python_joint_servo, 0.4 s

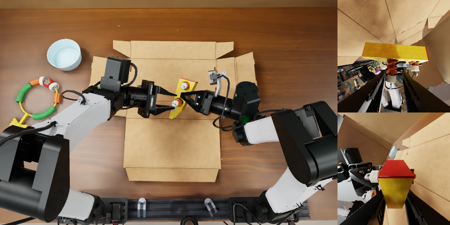R joints 14 110 30 62 -50 44, 336 -27 110, 38 90 -20, 39 -36 -85, 32. L joints -13 99 51 -10 58 -96, 308 19 137, 5 -90 -44, 88 -17 45, 35. Camera 65 30 788, 30 0 -95, -1 -100 0
right.servo_j([0.241, 1.924, 0.518, 1.088, -0.879, 0.772])
right.gripper.move(0.032)
left.servo_j([-0.233, 1.720, 0.892, -0.175, 1.016, -1.681])
left.gripper.move(0.035)

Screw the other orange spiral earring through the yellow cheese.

right.servo_j([0.238, 1.933, 0.519, 1.090, -0.868, 0.769])
right.gripper.move(0.020)
left.servo_j([-0.331, 1.592, 0.916, -0.311, 0.720, -1.656])
left.gripper.move(0.036)
